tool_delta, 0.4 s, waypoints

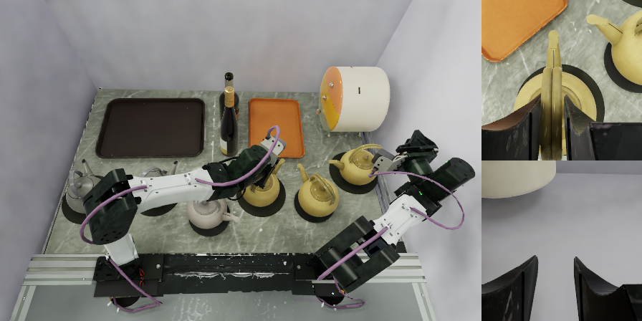R 503 636 470, -10 9 99, 0 -100 9, 34. L 105 765 435, 58 51 63, 73 1 -68, 18. Camera 925, 3 85 52, 100 -3 0

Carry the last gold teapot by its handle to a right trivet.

R500500500500500500499 L496505502499499500531
